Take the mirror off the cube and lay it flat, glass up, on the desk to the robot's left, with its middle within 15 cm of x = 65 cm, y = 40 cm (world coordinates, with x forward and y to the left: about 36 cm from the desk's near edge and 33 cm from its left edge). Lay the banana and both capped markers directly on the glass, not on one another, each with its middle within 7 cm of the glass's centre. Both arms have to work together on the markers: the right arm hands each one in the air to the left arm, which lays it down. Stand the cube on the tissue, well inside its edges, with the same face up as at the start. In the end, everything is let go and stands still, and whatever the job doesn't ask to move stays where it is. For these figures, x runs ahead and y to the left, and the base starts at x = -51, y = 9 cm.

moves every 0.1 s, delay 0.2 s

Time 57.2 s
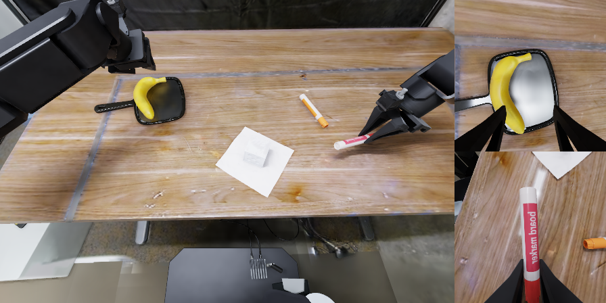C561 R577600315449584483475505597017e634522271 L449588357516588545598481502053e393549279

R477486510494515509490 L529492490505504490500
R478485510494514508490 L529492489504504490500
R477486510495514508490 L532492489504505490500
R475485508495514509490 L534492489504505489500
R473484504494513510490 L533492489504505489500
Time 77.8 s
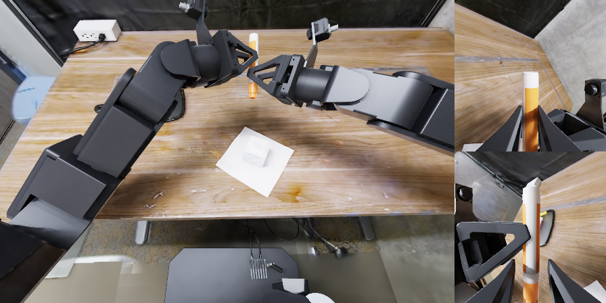C561 R513570331421527555554573542038e622552277 L513566339580526554553427457017e421587272

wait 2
R503499500 L493504504498498503490
R505498499 L487508507496497506490
R510497499 L478511511495495510490
R513497499 L470514516495493514490
R517497500 L467515518495493515490
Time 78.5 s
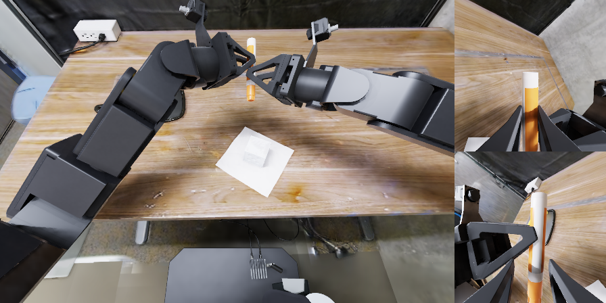C561 R512569330420526554552574542038e623552277 L510569340576535554559427464017e419585273

R517497500 L469516518493494515490
R516496499 L468517518493494514490
R516497500 L467516519494493514490
R516497500 L465519519493492515490
R516497499 L467518518493493515490
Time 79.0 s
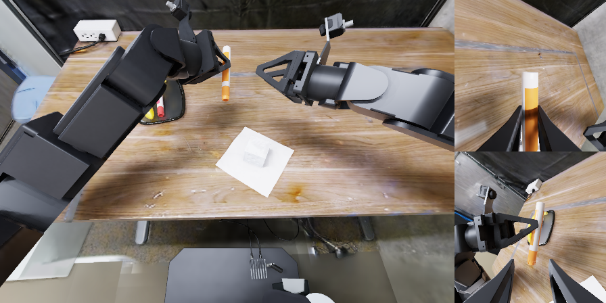C561 R517567329420526555553574542038e626549273 L496578347560558555577440480017e413576278

R516497499e510498486 L466516519493493515490
R517497499e510499486 L465517519493493515490
R516498499 L465517519493492515490e495481511
R517500499 L464518518493492515490e497482510
R516499499 L466518517492493514490
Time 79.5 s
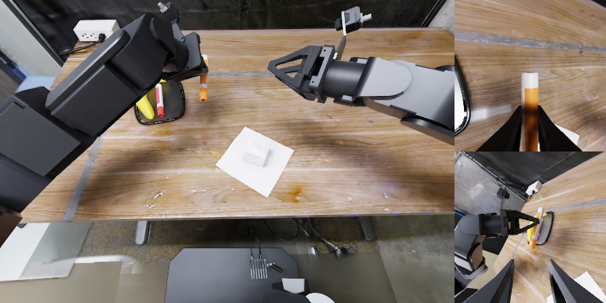C561 R522565329420525555552574542038e630548269 L482587354537578551591460495017e410566284

R516500498 L463517518492492515490
R516499498 L461516520493492515490
R516499498 L462517519493492515490
R517499498 L463520517493492515490
R516500497e508499485 L466521517493492514490
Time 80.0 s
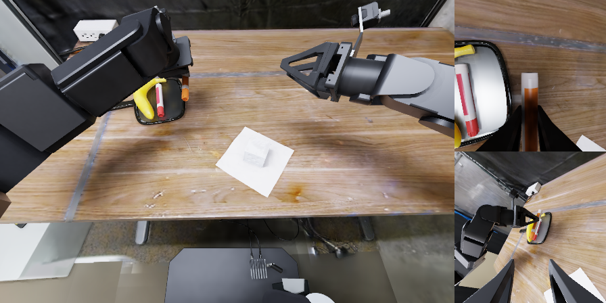C561 R528563328420525555552574543038e633545265 L469596361513590541598482509017e410558290

R512501499e505503488 L478513511496495508490
R511501500 L487513508498497505490
R511500499 L492516506498499504490
R513500499 L491520506498498505490
R510502500 L492513504499498504490
